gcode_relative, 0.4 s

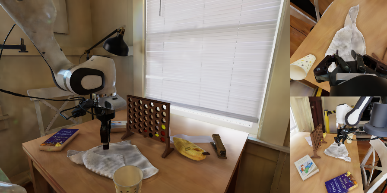R 498 28 99, -1 2 -100, 63 77 1, 55. Camera 181 -494 446, 70 67 -24, 70 -72 1

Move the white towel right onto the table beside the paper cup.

G91 G1 X2.6 Y2.0 Z-21.7 A-0.3 B0.3 C-0.7 S55.6
